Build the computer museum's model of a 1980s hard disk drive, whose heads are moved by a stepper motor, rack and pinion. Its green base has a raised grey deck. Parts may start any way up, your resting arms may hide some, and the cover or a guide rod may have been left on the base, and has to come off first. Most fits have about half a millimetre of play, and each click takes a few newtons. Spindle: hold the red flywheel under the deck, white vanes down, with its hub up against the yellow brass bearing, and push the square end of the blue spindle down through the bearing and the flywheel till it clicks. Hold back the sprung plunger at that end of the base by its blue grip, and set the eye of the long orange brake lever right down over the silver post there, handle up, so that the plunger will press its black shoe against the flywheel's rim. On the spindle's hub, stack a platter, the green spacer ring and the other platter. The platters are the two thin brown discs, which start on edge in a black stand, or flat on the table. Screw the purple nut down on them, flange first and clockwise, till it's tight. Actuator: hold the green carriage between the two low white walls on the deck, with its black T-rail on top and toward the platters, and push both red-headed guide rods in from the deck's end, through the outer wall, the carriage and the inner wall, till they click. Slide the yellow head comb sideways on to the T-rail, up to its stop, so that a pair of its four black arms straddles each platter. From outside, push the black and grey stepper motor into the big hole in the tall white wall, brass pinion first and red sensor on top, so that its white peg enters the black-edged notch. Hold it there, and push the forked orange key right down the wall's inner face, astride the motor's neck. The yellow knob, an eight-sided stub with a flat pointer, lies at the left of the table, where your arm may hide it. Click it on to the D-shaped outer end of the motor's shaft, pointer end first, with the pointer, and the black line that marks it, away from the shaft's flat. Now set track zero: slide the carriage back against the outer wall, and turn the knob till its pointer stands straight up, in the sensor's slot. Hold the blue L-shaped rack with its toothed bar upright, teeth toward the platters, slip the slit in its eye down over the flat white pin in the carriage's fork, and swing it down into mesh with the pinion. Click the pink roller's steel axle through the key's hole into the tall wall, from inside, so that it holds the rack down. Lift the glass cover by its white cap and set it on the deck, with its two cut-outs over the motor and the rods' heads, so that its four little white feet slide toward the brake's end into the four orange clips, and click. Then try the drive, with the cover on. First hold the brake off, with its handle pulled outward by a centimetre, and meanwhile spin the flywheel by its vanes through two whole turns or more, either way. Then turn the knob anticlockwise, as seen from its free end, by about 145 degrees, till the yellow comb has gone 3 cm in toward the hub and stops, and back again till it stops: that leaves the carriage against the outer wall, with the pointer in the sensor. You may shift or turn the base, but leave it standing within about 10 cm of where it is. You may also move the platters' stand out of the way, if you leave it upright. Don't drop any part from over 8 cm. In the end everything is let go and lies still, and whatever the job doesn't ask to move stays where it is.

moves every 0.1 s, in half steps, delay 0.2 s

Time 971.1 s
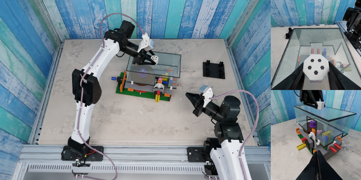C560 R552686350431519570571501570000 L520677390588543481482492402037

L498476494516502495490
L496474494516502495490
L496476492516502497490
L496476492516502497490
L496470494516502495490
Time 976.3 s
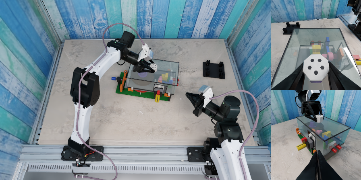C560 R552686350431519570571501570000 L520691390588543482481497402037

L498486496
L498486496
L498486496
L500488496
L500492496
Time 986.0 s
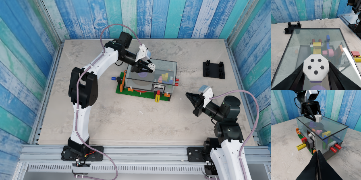C560 R552686350431519570571501570000 L517691390589542483482499402037

L486546503491492516490
L486546503491492516490
L480542507493492516490
L475540511493490516490
L471538513495488518490
L467536516495488518490
L463536520497486518490
L459534522497486518490
L457534524497486518490
L457534522497486518490
L459534522497486518490
L461534522497486518490
L461534522497486518490
L461534522497486518490
L461534522497486518490
L461534522497486518490
L461534522497486518490
L461534522497486518490
L461534522497486518490
L457536526497480520490
L452538530499476522490
L450540531499474522490
L450540531499474522490
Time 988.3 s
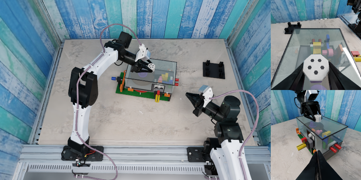C560 R552686350431519570571501570000 L517691390589542483482499402037

L456540532499476522490
L456540530497484522490
L457540528497490524490
L457540528497490524490
L457540528497488522490
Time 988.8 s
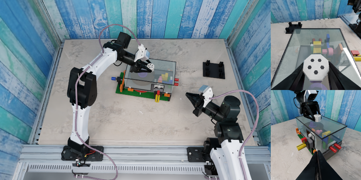C560 R552686350431519570571501570000 L516691390589542484483499402036

L459540528497484520490
L459540528497480520490
L459540528497480520490
L459540528497480520490
L459540528497480520490
L459540528497480520490
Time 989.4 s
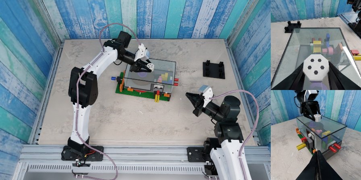C560 R552686350431519570571501570000 L516691391588544483482499402037

L459540528497480520490
L459540528497480520490
L459540528497480520490
L459540528497480520490
R498486502492504504500 L479522513497490510490
R496472506484506505500 L498504498498500500490
R498472504486506505500 L498504498
R496458504474512507500 L496504500
R496456502460518508500 L496504500
R494444500450522507500 L496504500498498502526
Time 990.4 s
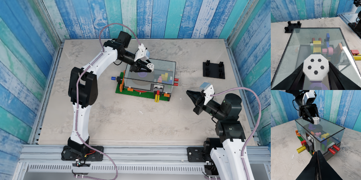C560 R552682351433520572573504568000 L516691391588544483482499402037

R500448498446528507500 L496504500498498502526
R506484504442534503500 L490502497498500502523
R507514512438538501500 L495496488496504500500
R505544526440542495500 L487492481494506500500
R502554536444544491500 L477488479492506500500
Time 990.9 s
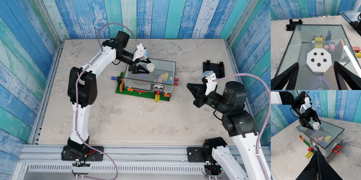C560 R550668351439533572579522557000 L513692392588545485483499401060

R498554542453548488500 L459480478494506502500
R496546544461552486500 L447472477496508502500
R494534540473550485500 L438464469500508502500
R494526536481548483500 L436456459504508502500
R496518532487546483500 L439448449510510501500
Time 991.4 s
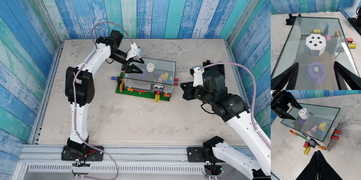C560 R545678358458561567591530530000 L503692392585550485485496401060

R503506522495536488500 L462448452508508500500
R497508520499534486500 L459442444512508501500
R489510517501534482500 L459436436516508499500
R473512519503534478500 L450430429518508497500
R467510516509536476500 L444426429522508497490
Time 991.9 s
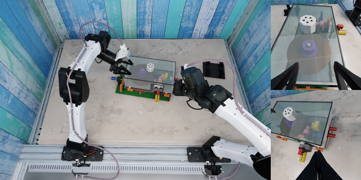C560 R541683362477570568597523509000 L489692389581556484485494401060

R467506514515538475500 L446426429526510495490
R469500512519536477500 L454432428526510493494
R464494506529536477500 L463462448524510493500
R456490498535534476500 L467494470524508493500
R464488496533528480500 L483504487520508491500
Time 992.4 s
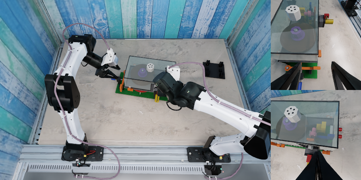C560 R529686364496568573599510496000 L473687379577563488485499401052

R468486494535524482500 L496518504518506491500
R474482491537520484500 L509524524523506489500
R463482486539516484500 L514542537521504487500
R471486486531512486500 L516534535519504487500
R470508496527510487500 L518544535515502487500
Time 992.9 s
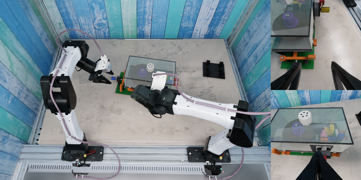C560 R518686362509553584599504487000 L466695377575565488483501401052

R468526504523510487500 L520548531515502487500
R452546506521508487500 L522560531513500489500
R458534504516504491500 L523542527513500489500
R464538506514504497500 L531526516511500487500
R467540512512504499500 L540514506507502486500
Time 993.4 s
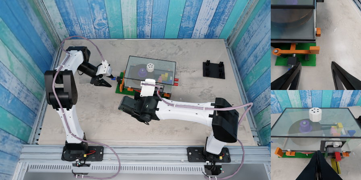C560 R509692361514543589599500484000 L464709381575565486484498401052

R461564514510504497500 L548516494503502486500
R469558510508502494500 L548508496503502486500
R472560509508502494500 L544498500505500486500
R474562509508502496500 L542486506507500486500
R474584509506502492500 L540482506507500486500
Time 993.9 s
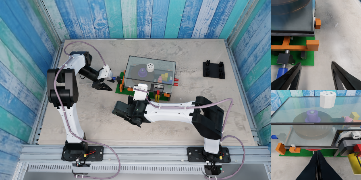C560 R502702363514541590599502483000 L464716380574565485484496401052

R482572505507502490500 L540480506507502484500
R490572509507502490500 L540480504507502484500
R495566514506502492500 L536480504507502484500
R501572516505502490500 L526480505505500486500
R507574514503502486500 L516480505505498488500
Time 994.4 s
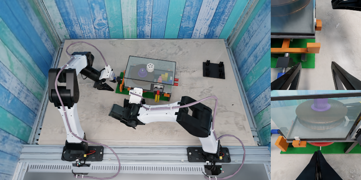C560 R496713365513540591598505483000 L467717380574565485483497402052

R509562512503502484500 L510482505504498492500
R515552517503502486500 L506486502502498494500
R517546515503500484500 L502488500
R521542515501500484500 L500490500
R519542513501500482500 L500492500
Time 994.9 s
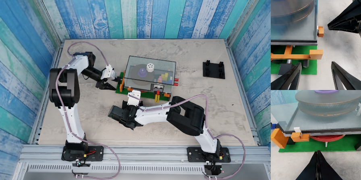C560 R494722367513539591598507483000 L470716381578561486484499401052

R519542511501500482500 L498492498
R520546509499500482500 L498492498
R522546509499502482500 L498494498
R522542507499502484500
R520538503497502484500
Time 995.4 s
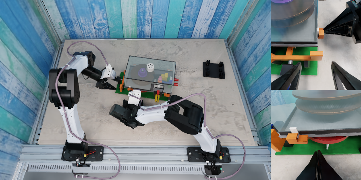C560 R494724370512538592598508484000 L470715381579561487484500401052

R520532499497500484500
R520532497497500482500
R520532497497500482500
R520532497497500482500
R518528497497500484500
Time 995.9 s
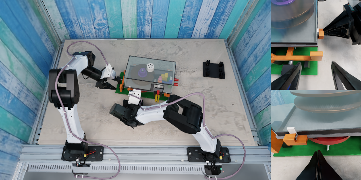C560 R494726371513537592598507483000 L470714381579561487484500401052

R514518499499502490500
R508506498
R506500498
R504498500
R504498500
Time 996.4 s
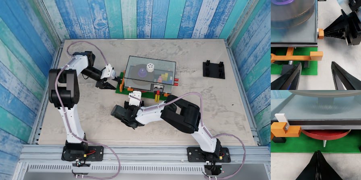C560 R496730371515538591599501484000 L470714381579561487484500401052

R504498500
hold
hold
hold
hold
hold
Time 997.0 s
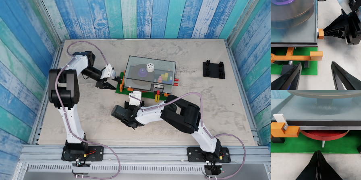C560 R497729371516538591599500483000 L470714381579561487484500401052

L512510505502500502500
L520518509504498502500
L521518511
L523516515506498502500
L519514517508498500500
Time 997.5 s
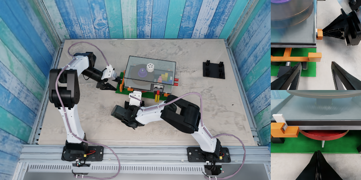C560 R497729371516538591599501483000 L471716379578561486484498401052

L519514515508498500500
L517516511508498500500
L515510515508500500500
L513506511508500500500
L514504509508502500500
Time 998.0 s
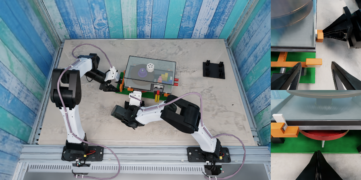C560 R497729371516538591599501483000 L474719379578561485484497401052

L512506507506502500500
L510504509506502500500
L505502512508500500500
L505502512508500500500
L505502512508500500500
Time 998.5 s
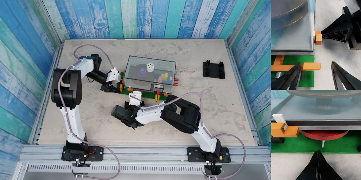C560 R497729371516538591599501483000 L476719378578561484483496402052

L505502512508500500500
L503502512506500500500
L502500508
L500500506
hold
hold
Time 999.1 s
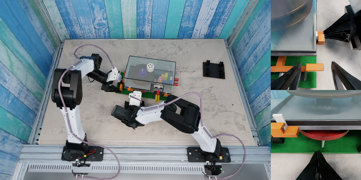C560 R497729371516538591599501483000 L476720379578561486483499401052

hold
L500500502502500500480
L502500502502500500480
L502500502502500500480
L500498500500500500490
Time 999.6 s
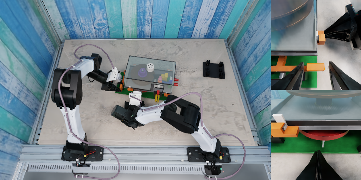C560 R497729371516538591599501483000 L476720379578561486483499401038

L500498500500500500494
hold
hold
hold
L500500500502500498474
hold
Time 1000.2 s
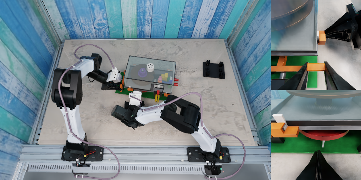C560 R497729371516537591599501483000 L476720379578562486483499401026

hold
hold
hold
L498498498500502500490
L496498494500506500490
L494498494500508500490
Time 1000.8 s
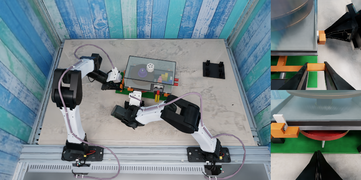C560 R497729371516537591599501483000 L476720379578562487483500401026

L492498496498510500490
L490498495498512500490
L490498495496512498490
L492502496496512498490
L494504494494512496490
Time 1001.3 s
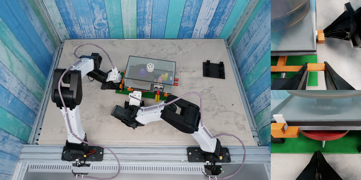C560 R497729371516537591599501483000 L476719379576563486480501402026

L492504496494512496490
L492504496494512496490
L492504496494512496490
L492504496494512496490
L494504498494512496490
